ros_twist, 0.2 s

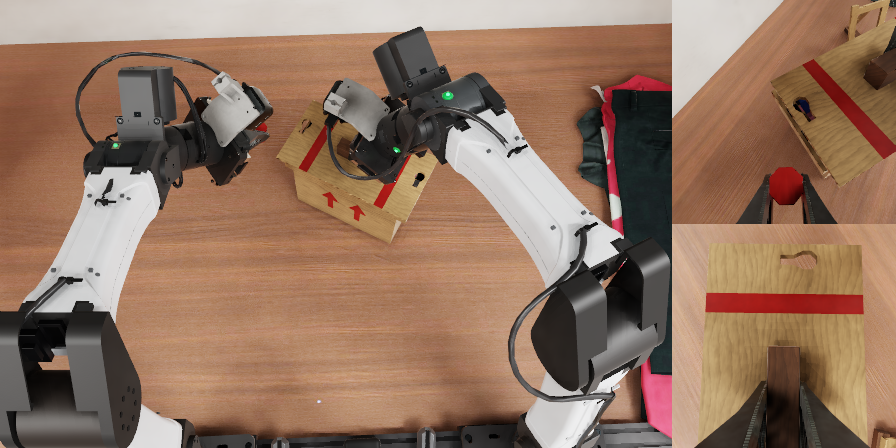R 402 -14 185, 25 43 -87, 86 -50 0, 18. L 432 127 196, 48 -63 -60, -84 -54 -10, 16. Camera 24 31 896, 36 -1 -93, -4 -100 0

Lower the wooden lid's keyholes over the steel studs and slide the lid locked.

right_twist: {linear: {x: -0.002, y: 0.003, z: -0.001}, angular: {x: 0.00, y: 0.00, z: 0.00}}
right_gripper: {position: 0.000}
left_twist: {linear: {x: 0.001, y: 0.001, z: 0.002}, angular: {x: 0.01, y: -0.01, z: 0.01}}
left_gripper: {position: 0.000}
